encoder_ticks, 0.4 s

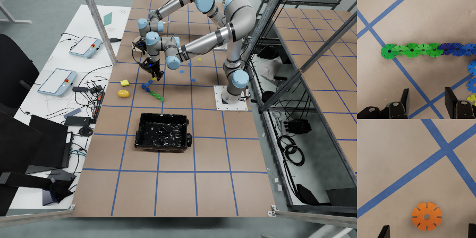R joints 104 -42 68 -116 -90 -40, 718 -61 31, 0 0 -100, 81 -58 0, 88. L joints -82 -106 -98 -64 92 -45, 597 333 175, 0 0 -100, 82 -57 0, 44. Camera 460 1130 1018, -3 -48 -88, -100 -1 5
3226,1565,2818,725,1023,1591,88,1117,844,936,1322,3094,1534,44

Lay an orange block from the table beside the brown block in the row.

3229,1570,2817,720,1022,1588,88,1117,844,936,1322,3094,1534,44
